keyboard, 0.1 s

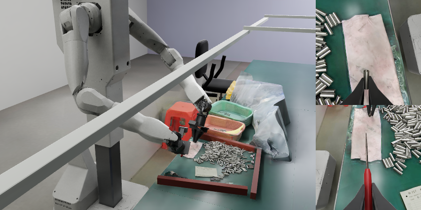R 133 784 1452, 29 65 70, 93 0 -38, 10. L 216 815 1630, -28 87 -41, -82 1 57, 6. Base. Camera 873, 0 34 94, 100 0 0

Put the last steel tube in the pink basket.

R> d4 f2 w11 k1 x10 L> d1 r4 w2 k2 q3 j1 x6
